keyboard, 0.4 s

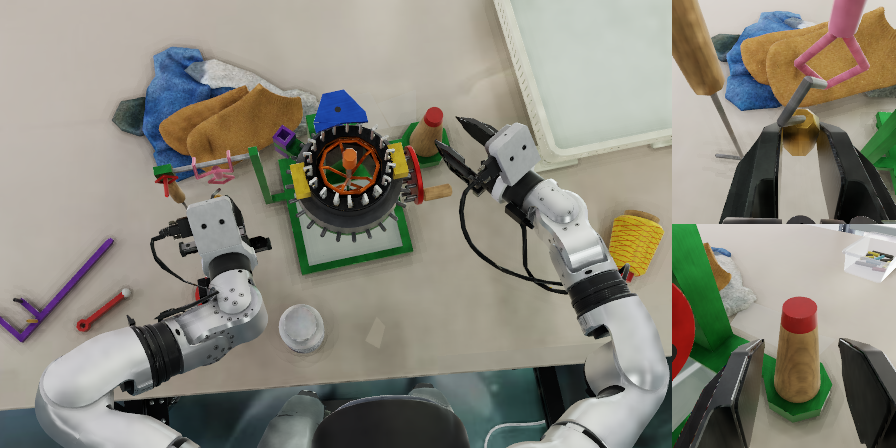R 152 817 339, -65 25 72, 74 -1 67, 41. L -148 837 253, -23 45 86, 97 -1 26, 18. Camera 927, 0 96 26, 100 0 0

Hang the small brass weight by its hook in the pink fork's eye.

L> d8 r2 w5 k1 q8 x18
